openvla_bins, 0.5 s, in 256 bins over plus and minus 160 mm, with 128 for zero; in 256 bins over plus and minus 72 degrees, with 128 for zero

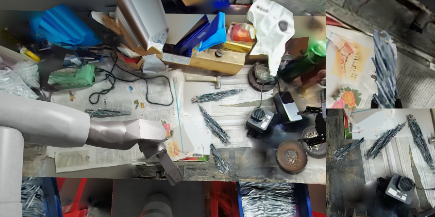R 396 51 677, -49 16 86, 13 -96 25, 70. L -29 133 882, 0 22 98, -85 52 -11, 21. Camera 932, 0 -21 -98

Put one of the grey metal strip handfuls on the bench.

128 128 128 128 128 128 255 139 128 132 128 129 133 0
